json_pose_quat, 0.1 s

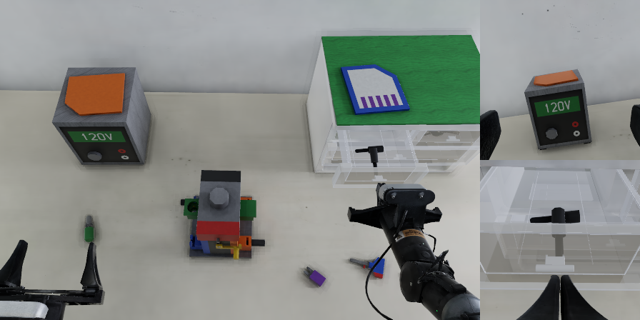R 344 -276 176, 91 1 -42, 1 -100 -1, 0. L 187 297 262, 100 1 6, 2 -99 -12, 99. Camera 4 4 865, 51 0 -86, 1 -100 0
{"right": {"position": [0.344, -0.276, 0.176], "rotation": [0.006, -0.843, -0.002, -0.538], "gripper": 0.000}, "left": {"position": [0.187, 0.297, 0.262], "rotation": [0.048, -0.684, 0.040, -0.726], "gripper": 0.099}}

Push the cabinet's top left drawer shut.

{"right": {"position": [0.378, -0.273, 0.183], "rotation": [0.007, -0.837, -0.006, -0.547]}}
